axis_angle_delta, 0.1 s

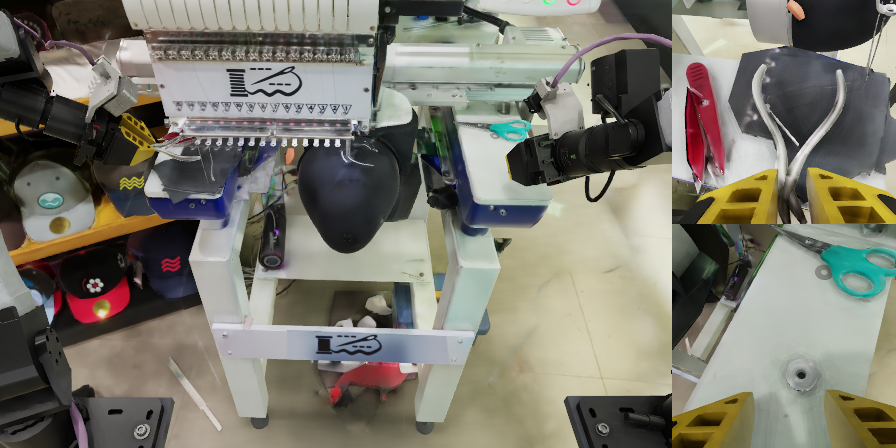R 381 -246 44, 68 28 -68, 37 -93 -1, 36. L 421 322 44, 18 -80 -57, -98 -19 -5, 14. Camera -193 33 510, 69 0 -72, 0 -100 0

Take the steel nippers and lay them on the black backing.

right position: 1.1 -0.2 0.4; rotation: -0.03 -0.82 -0.57 2.4; gripper: 3.5
left position: -0.5 -0.3 -0.1; rotation: -0.57 0.81 0.14 3.6; gripper: 0.0
